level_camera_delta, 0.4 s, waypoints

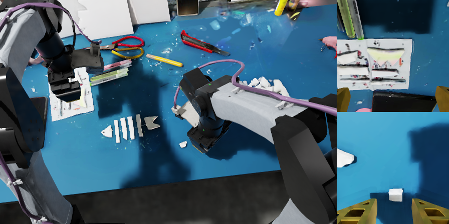R 82 696 253, 1 100 -1, 68 0 73, 30. L -278 606 388, -1 100 -1, 27 -1 -96, 82. Camera 719, -3 90 44, 100 3 0

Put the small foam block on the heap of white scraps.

R499512502501500500501 L500500500500499500501
